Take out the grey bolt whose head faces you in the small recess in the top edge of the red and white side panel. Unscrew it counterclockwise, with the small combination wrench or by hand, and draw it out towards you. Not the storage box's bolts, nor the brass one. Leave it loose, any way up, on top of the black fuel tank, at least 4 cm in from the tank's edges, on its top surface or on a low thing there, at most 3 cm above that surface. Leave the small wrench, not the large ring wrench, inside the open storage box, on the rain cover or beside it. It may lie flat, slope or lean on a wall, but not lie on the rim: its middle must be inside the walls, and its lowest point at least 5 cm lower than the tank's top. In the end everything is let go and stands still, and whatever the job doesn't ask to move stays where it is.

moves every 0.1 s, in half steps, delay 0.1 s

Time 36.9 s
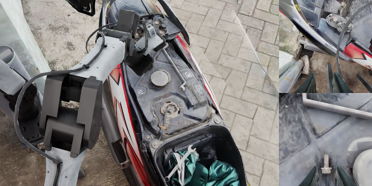C558 R508669376546581536560502420022 L465628395527594520566497425021

R502496499
R502496499
R497484497
R491472494
R484448482
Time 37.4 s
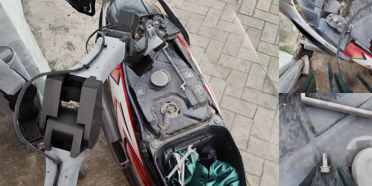C558 R508670375545582535559501420022 L465628395527594520566497425021

R477422469
R465396450
R456384439
R455400441
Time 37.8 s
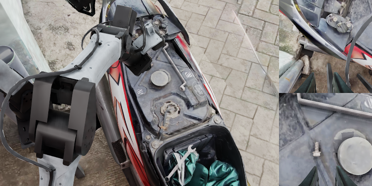C558 R504658367546582535559501419022 L465628395527594520566497425021

R461420449
R475462469
R485492480
R490506491
